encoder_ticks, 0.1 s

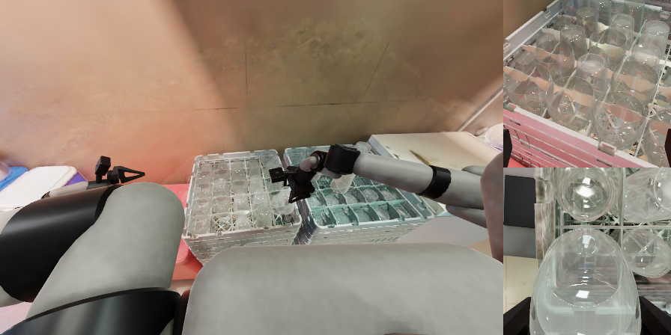R joints -33 58 -54 -135 -11 49 -64, 396 -79 933, -3 29 -96, 99 11 0, 58. L joints 1 92 -25 -80 75 -40 -74, 425 437 977, 49 -80 -35, -85 -52 0, 89. Torso joints 688. Base. Camera 64 61 1410, 70 -1 -71, -2 -100 0
1674,2709,1435,509,1922,2602,1323,58,2061,3097,1761,1140,2907,1598,1207,89,688,0,0,2048

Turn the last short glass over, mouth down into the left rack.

1657,2690,1384,553,1914,2601,1347,17,2061,3097,1761,1140,2907,1598,1208,90,688,0,0,2048
